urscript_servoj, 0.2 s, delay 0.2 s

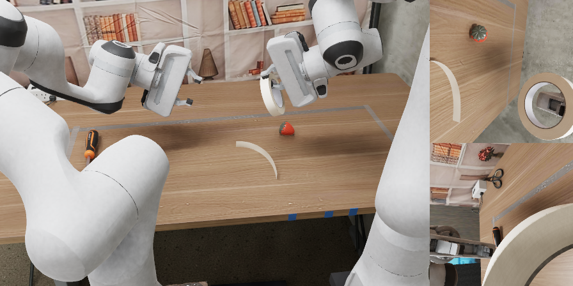R joints 46 2 -46 -141 90 122 -6, 501 -113 264, 30 85 -44, -7 -44 -90, 20. L joints 59 58 -67 -114 -18 123 59, 554 84 218, -24 -90 -36, 7 -39 92, 58. Camera -449 139 773, 80 -9 -59, -12 -99 -1
servoj([0.8100, 0.0327, -0.7960, -2.4562, 1.5629, 2.1230, -0.1126]) # right
rq_move(189) # right
servoj([1.0332, 1.0125, -1.1768, -1.9894, -0.3087, 2.1508, 1.0317]) # left
rq_move(67) # left

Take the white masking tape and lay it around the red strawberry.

servoj([0.8255, 0.0590, -0.7857, -2.4167, 1.3228, 2.2785, 0.0129]) # right
rq_move(255) # right
servoj([1.0892, 0.8005, -1.1385, -2.0578, -0.2488, 2.2036, 0.9283]) # left
rq_move(48) # left
